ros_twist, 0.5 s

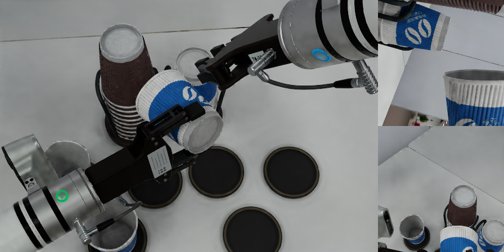R 406 5 363, 42 44 -80, 67 -74 -6, 17. L 387 27 248, 47 -89 0, 23 11 97, 58. Camera 110 57 782, 47 -4 -88, -8 -100 0

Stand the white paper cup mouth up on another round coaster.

right_twist: {linear: {x: 0.000, y: 0.000, z: 0.002}, angular: {x: 0.00, y: 0.00, z: 0.00}}
right_gripper: {position: 0.016}
left_twist: {linear: {x: -0.001, y: -0.001, z: -0.001}, angular: {x: 0.95, y: -1.86, z: 0.00}}
left_gripper: {position: 0.055}
